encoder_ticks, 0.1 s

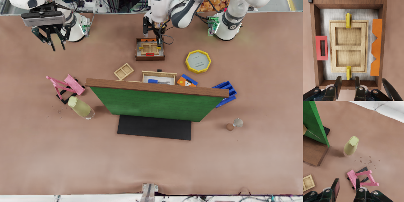R joints 43 -36 -11 -136 -25 116 22, 415 -360 430, 37 -8 -93, 30 -93 20, 31. L joints -60 10 -14 -140 4 150 12, 135 65 82, 0 1 -100, -100 -1 0, 26. Camera 870 30 1042, -34 -1 -94, 0 100 -2
2536,1633,1924,498,1764,3364,2302,31,1367,2163,1885,456,2095,3749,2181,26

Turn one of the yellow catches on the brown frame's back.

2536,1633,1924,498,1764,3364,2302,31,1364,2197,1892,462,2113,3781,2168,26
